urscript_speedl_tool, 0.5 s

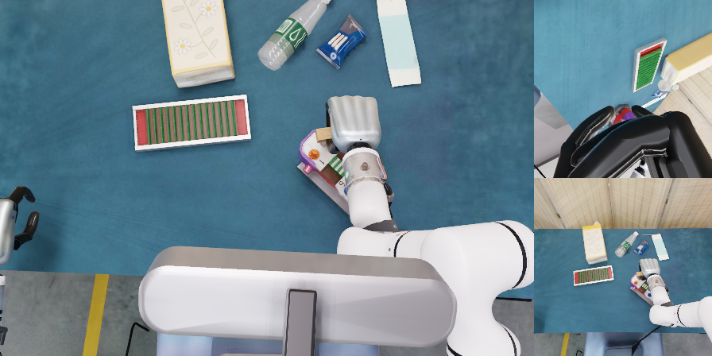R 114 935 260, -51 86 0, 0 0 100, 21, tips -22 103 110, -42 122 137, -43 79 92, -54 79 74, -68 84 61. L -414 931 125, 62 67 40, -6 -47 88, 17, tips 29 97 114, 53 115 133, 49 78 87, 63 78 74, 72 83 55. Camera 1117, 0 98 19, 100 0 0

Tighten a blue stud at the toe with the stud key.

speedl(in_tool([-0.042, -0.041, -0.027, 0.33, 0.00, -0.59]), a=5) # right
rq_move(255) # right
set_thumb([0.000, 0.000, 0.000]) # right
set_index([0.000, 0.000, 0.000]) # right
set_middle([0.000, 0.000, 0.000]) # right
set_ring([0.000, 0.000, 0.000]) # right
set_little([0.000, 0.000, 0.000]) # right
speedl(in_tool([0.000, 0.000, 0.000, 0.00, 0.00, 0.00]), a=5) # left
rq_move(209) # left
set_thumb([0.000, 0.000, 0.000]) # left
set_index([0.000, 0.000, 0.000]) # left
set_middle([0.000, 0.000, 0.000]) # left
set_ring([0.000, 0.000, 0.000]) # left
set_little([0.000, 0.000, 0.000]) # left
